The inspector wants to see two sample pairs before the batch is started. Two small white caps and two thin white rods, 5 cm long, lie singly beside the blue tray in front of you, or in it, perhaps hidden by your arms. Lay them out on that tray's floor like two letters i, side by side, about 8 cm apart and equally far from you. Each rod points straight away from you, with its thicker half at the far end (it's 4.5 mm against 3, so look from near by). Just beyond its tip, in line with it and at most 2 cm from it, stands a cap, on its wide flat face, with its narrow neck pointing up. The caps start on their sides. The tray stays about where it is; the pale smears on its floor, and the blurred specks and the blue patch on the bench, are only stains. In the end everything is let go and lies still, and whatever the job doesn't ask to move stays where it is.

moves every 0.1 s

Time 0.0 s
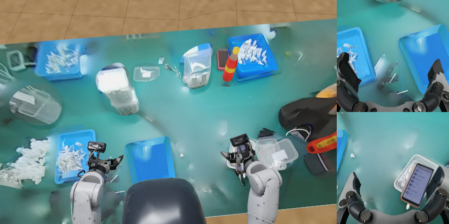C563 R576782353473559576594500534121e580774233 L434777344509560580599502487121e429771221

R491501501500496493492
R482502502500491486492
R470505504500489485487
R466508505500490486491
R473506503500492491495
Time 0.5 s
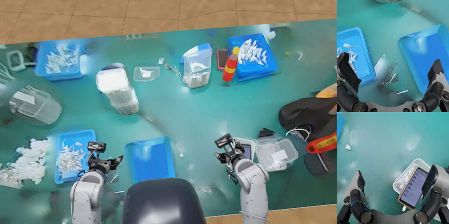C563 R567785354476564573588482544107e581773235 L434777344509560580599502487121e429771221

R475509503500492491491
R473516504500491488492
R473515503500492491494
R475517503499492490491
R475522503499490488492
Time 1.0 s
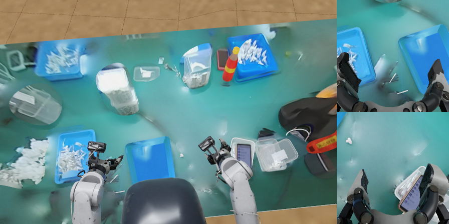C563 R553793356479569569575466557094e581773238 L434777344509560580599502487121e429771221

R479517502499491491495
R482518502499491490491
R479521504500489487492
R476525502499487486487
R479523502498487486491
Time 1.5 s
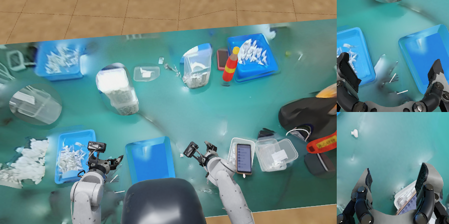C563 R543804356482574564554453570079e582772243 L434777344509560580599502487121e429771221

R482521503498487486487
R483519503498486486491
R485517503498486486487
R486515503498486486491
R488513503498486486487
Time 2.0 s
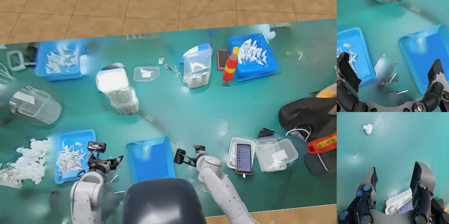C563 R535813357486581557522446581060e583771252 L434777344509560580599502487121e429771221

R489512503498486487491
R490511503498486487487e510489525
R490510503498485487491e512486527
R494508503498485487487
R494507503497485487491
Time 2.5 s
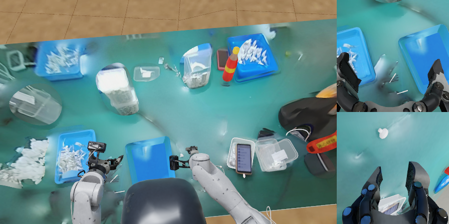C563 R530819357490585552492448585044e585766262 L434777344509560580599502487121e429771221

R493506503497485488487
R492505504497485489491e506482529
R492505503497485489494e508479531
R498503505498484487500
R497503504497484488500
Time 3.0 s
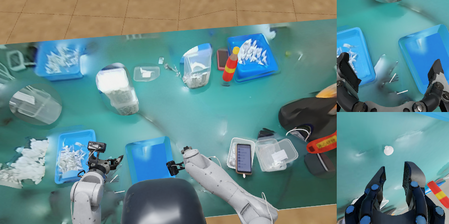C563 R526823357496590543456459580031e586758276 L434777344509560580599502487121e429771221

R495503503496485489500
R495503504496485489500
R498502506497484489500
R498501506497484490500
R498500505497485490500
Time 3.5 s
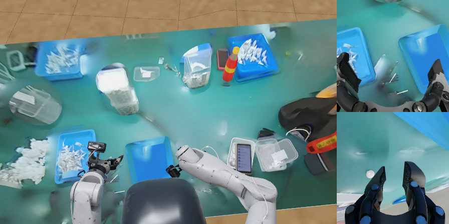C563 R522826356500594535430475567031e585744291 L434777344509560580599502487121e429771221

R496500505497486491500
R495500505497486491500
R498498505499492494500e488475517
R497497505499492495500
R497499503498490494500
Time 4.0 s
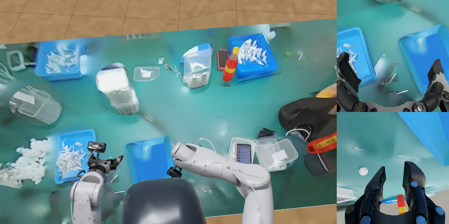C563 R521827357504595531416487553031e578732300 L434777344509560580599502487121e429771221

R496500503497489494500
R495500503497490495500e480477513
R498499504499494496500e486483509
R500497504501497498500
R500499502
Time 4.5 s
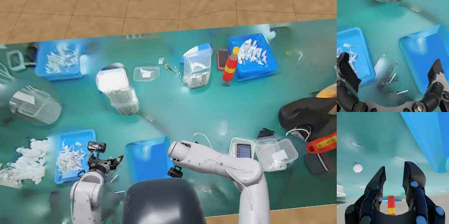C563 R519827357506596528410493543031e573726304 L434777344509560580599502487121e429771221

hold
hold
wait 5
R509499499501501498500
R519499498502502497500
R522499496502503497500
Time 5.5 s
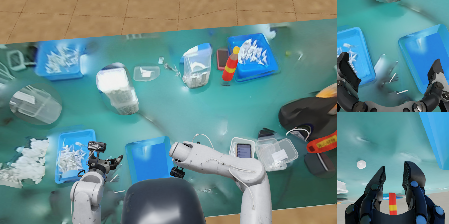C563 R524826358510595531411495544031e575725303 L434777344509560580599502487121e429771221

R520499496502503498500e509488501
R516499495502502498500e504485503
R519496500503501496500
R515497499502502496500
R513499498502503497500
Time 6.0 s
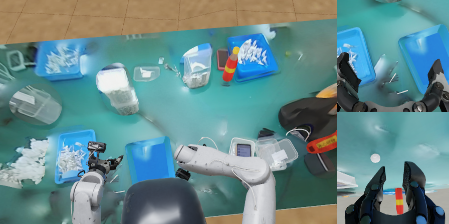C563 R532825357516592535412497548031e578721304 L434777344509560580599502487121e429771221

R511500497502502497500e497488503
R511501495502502498500e495485505
R512498500503501496500
R510499499503502496500
R505501498
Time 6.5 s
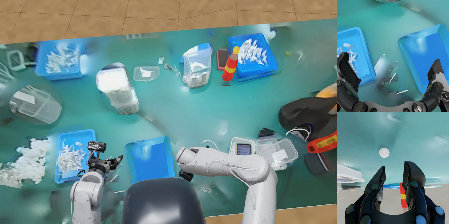C563 R537825357521590538414498551031e578718304 L434777344509560580599502487121e429771221

R504503495e492489504
R506503496501501499500e490487505
R507499500502500497500
R505501499502501497500
R506502499
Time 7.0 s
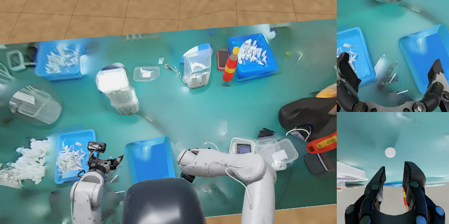C563 R540826356525588540415500553031e576715306 L434777344509560580599502487121e429771221

R505504497501501499500e493495502
R504503497e491493503
hold
hold
R499501498
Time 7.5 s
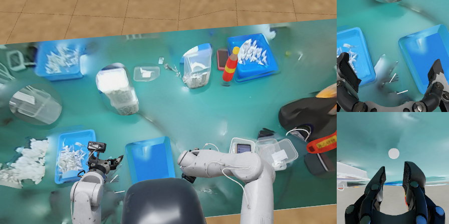C563 R542826356526588541416500554031e574713306 L434777344509560580599502487121e429771221

R499501498
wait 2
R499505499
R500510499
R501514499
R501514498
R500512499e490505501
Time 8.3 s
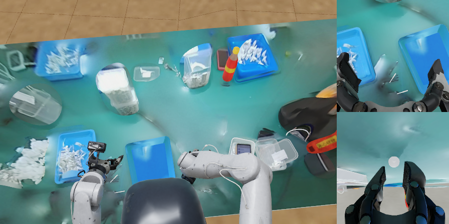C563 R542830356526588541416499554031e572716306 L434777344509560580599502487121e429771221

R500511499e489503501
R500507500
R500504500
R500503498500500499470
R500502499500500499470
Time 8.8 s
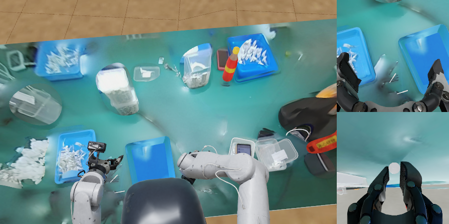C563 R542833356526587541416500554018e570717306 L434777344509560580599502487121e429771221

R500502499500500500482
R500502499499500500484
R501497498499500500484
R501492498500500500484
R501478500e504480502
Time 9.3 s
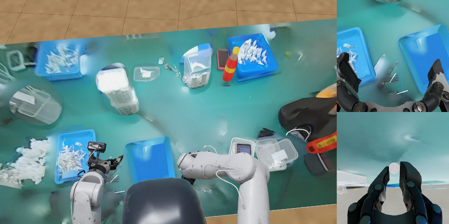C563 R541832355526587541415500553017e570716306 L434777344509560580599502487121e429771221

R501468501e506472502
R501476504
R502491503
R502499500
hold
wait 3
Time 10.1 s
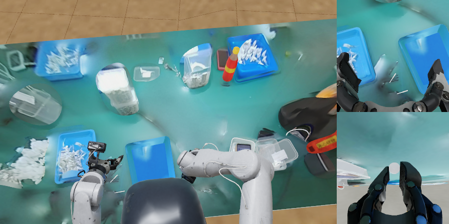C563 R541824355526587541415500553017e571709307 L434777344509560580599502487121e429771221

hold
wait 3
R486500498499504506490
R473500496499508511490
R463500496499508512490
R462501494499507510490
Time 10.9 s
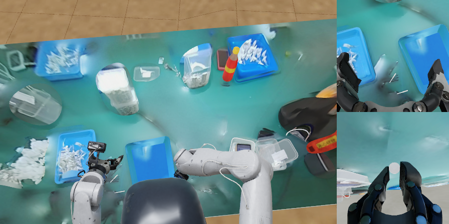C563 R532824354519591538422490562017e571710307 L434777344509560580599502487121e429771221

R459500494499506509490
R472501495499503506490
R473501496499503506490
R468501494499505507490
R459499493499506509490
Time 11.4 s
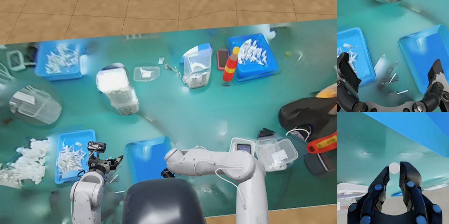C563 R517823352511593535430482569017e566713307 L434777344509560580599502487121e429771221

R472500495499503506490e494512499
R473501496499504506490e495514498
R468502494498507509490
R467501493497506509490
R466501494497506509490
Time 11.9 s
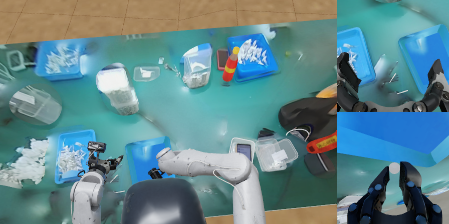C563 R503823349502595531440476576017e563718307 L434777344509560580599502487121e429771221

R463501494497509511490
R474501494498506508490
R477502495497505508490
R474503495496508511490
R470503495495510512490e497518495
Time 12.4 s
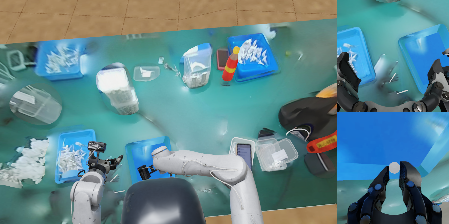C563 R489823348489596526455472585017e560722306 L434777344509560580599502487121e429771221

R473504494494510512490e498519495
R476504494494510512490
R479504495494510512490
R482505496494510512490
R484505496493511512490
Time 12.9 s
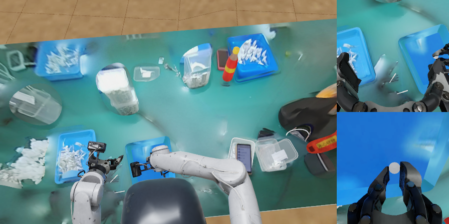C563 R478824345473594519477474594017e560729304 L434777344509560580599502487121e429771221

R487506497492511511490
R488506498492510511490
R490506498493510511490
R491506498492510511490
R492508498491510510490
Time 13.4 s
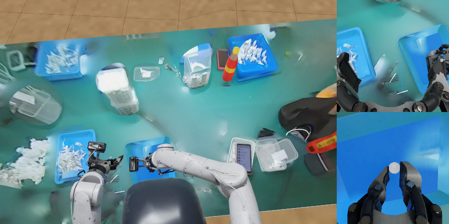C563 R473826345458590512498486599017e561734301 L434777344509560580599502487121e429771221

R492509499491510510490
R495506498495506506490
R496506498495505505490
R495506498494506507490
R496508499494506507490
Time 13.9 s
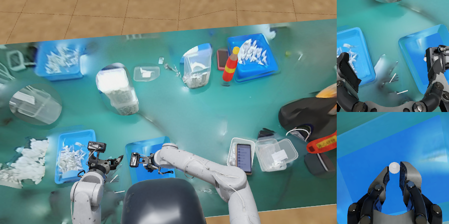C563 R470829344449585508510497599017e561739299 L434777344509560580599502487121e429771221

R497508498496503504490
R498508499
R496507498499501501490
R497505498e497508496
R498503498
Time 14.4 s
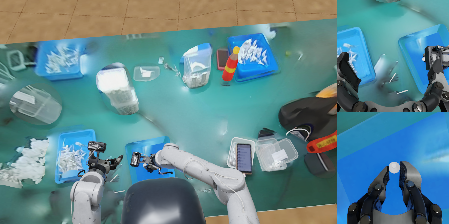C563 R470832345447585507513500599017e560741298 L434777344509560580599502487121e429771221

R497501498
R499501499
hold
R499501499
R499501499
R499501499
R498501498
R498501498
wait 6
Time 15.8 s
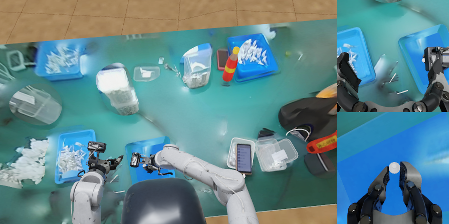C563 R470832344447584507513500599017e559742297 L434777344509560580599502487121e429771221

R500499500500500500514 L498510492496502502487
R500499500500500500514 L496521485493504504487
R501499501500500500511 L495531485492504505478
R501499501 L495536487493504505485
R501498501 L497531490494504504491
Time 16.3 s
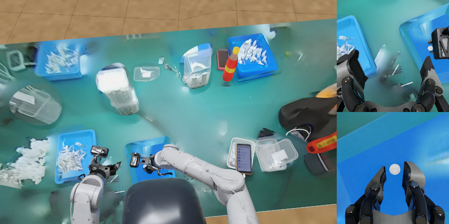C563 R469832344447584507513500599029e560742298 L432789339510568573598507481096e426770218

R506487499500497500500 L497532491493504504485
R511476497501495500500 L498535492492505504486
R522475494502492500500 L498532492492505504477
R529481489502489499500 L499525494493504504484
R534486488502489499500 L499519497494504504491
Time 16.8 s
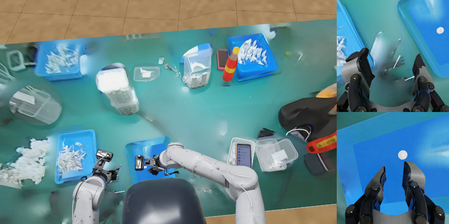C563 R477823338446584500499499600029e571737299 L432803335510577563596510473070e423769218

R535490486502488499500 L499519497494505503485
R536494485502487500500 L498519497494505503486
R529497489502490500500e525497493 L499515497495504503491
R529499489502489500500e523498492 L500514498494504503485
R530499485502485501500 L499516497492506504486
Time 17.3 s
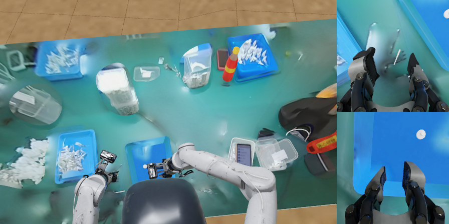C563 R489820332447584492478495597029e583734297 L431811333510584554593511465052e421769221

R532502485502483501500 L499515498492507504478
R530502488502484501500 L499514498492506503485
R526502489502484502500 L499513498492506503478
R524502490502484503500 L499511499492507503484e486496517
R521502492502484503500e504486504 L499510499492507503490e484495518
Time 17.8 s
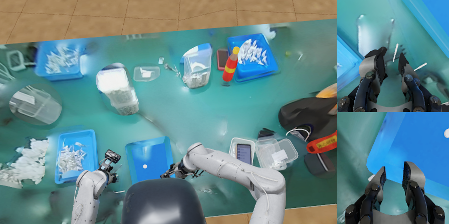C563 R503821323447582477447489584029e590731295 L431819331511592538587509452018e416768229

R520503494502484503500e500483507 L498510499492507503500
R519503496503484503500 L499510498492508502500
R516502496503484504500 L498510498492507502500
R513502495502484505500 L498510498492507503500
R512502496502484505500e490489509 L499509498492507502500e483490520
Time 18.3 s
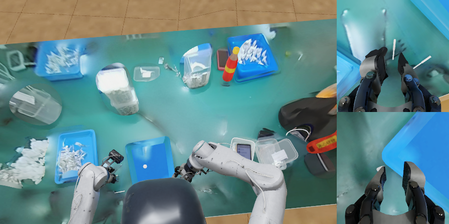C563 R510822319448578465426480564029e589726298 L431824330512597522580504440017e413767237

R511502497502484506500e489490509 L499509497492507501500e479488520
R512502497503484505500 L494509496492508503500
R512503497503485506500 L497505498495505502500
R511502496502485507500
R508502499501492503500 Le483490505
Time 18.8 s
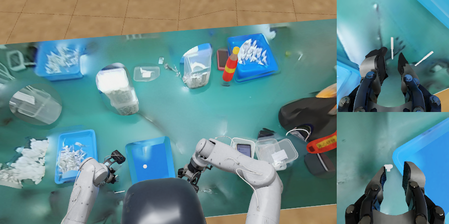C563 R515823317450573454415468542029e585725301 L430827329511598513575500433017e408764243

R506503499501493503500 Le480488505
R506502497501491505500 L496500500
R508503497501491505500
R507503497501491505500 Le489492504
R507503497500491505500 Le486490505
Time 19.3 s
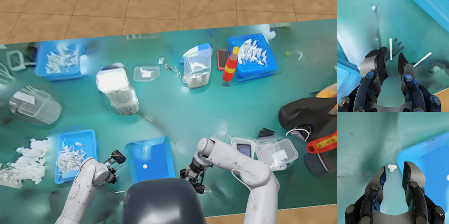C563 R518824315451569447413459526029e582726301 L431827328512598513575500434017e402759245

R507503496500491505500 L497500500
R505503498501494503500
R503502499
Le494495503
Le494495503
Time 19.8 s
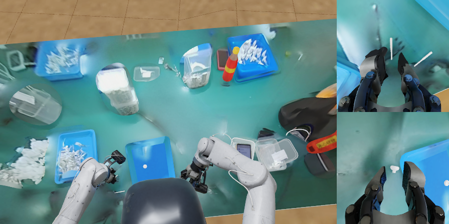C563 R519824315452568444413455520029e580728301 L430827328512598513575500434017e399757246

hold
hold
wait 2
R498505501
R495510502
R493513501
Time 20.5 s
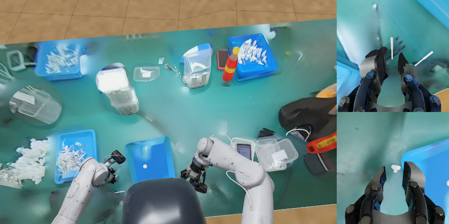C563 R519827315453568444413456520029e578730301 L430827328511599513575500433017e398757246

R492512500
R492511501
R493509501
R494507501
R495504500
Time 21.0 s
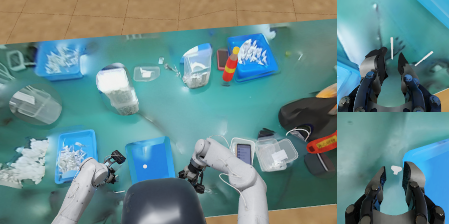C563 R517831316453568444413456520029e573734300 L430827328511599513575500433017e398757246

R496502500500501501471
R497501500500501501471
R500502500500500500481
R500502500500500500481
R503497499500500499481
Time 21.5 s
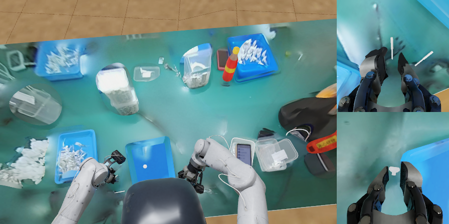C563 R516831315452568444413455520020e573734300 L430827328511599513575500433017e398757246

R505492499
R509478499
R512467500
R509476502
R504491503
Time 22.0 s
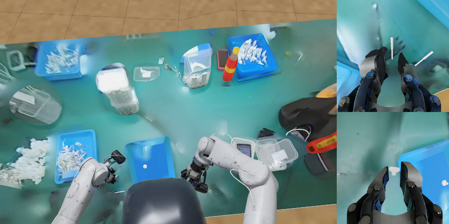C563 R519822314452568444413455520020e581726301 L430827328511599513575500433017e398757246

hold
hold
hold
R492500510507497502490 L500505501
R483500518514494503490 L500510501
R474497523517491504490 L500513500
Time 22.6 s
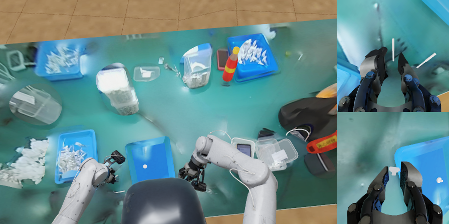C563 R516823319454574451413452509020e580725302 L430830329511599513575500434017e399757246

R471495525516490504490 L501513500e497496504
R480496517510494503490 L501509500e494494504
R482498516510495502490 L499507499
R481499519514492502490 L500507500
R477498520517490502490 L500507500
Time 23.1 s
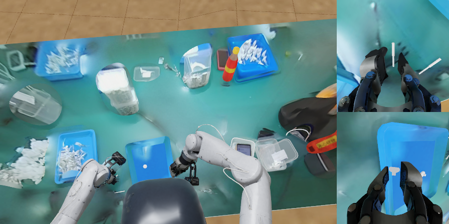C563 R506822329456582464416448485020e574722304 L430834329511599513575500434017e398756247

R478498518517490502490 L501505500
R481499514516489501490 L502503500500501499492
R483500513516489500490 L502502500500501500492e496496503
R485501512516489500490 L502502499500500500487e495495503
R486502510515488500490 L500502498500500500491
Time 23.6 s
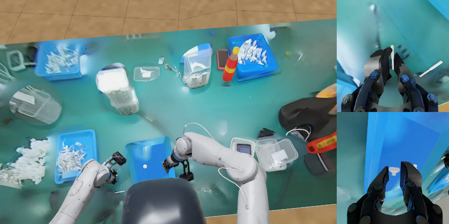C563 R498823337460590482422456456020e569718306 L430835329512598513575500434002e397755248

R488503508515488499490 L500501498
R489503508515488498490 L500501498
R491503506515488498490 L500496498
R491504506515488498490e495497501 L500490498
R493504503513490497490 L501481499
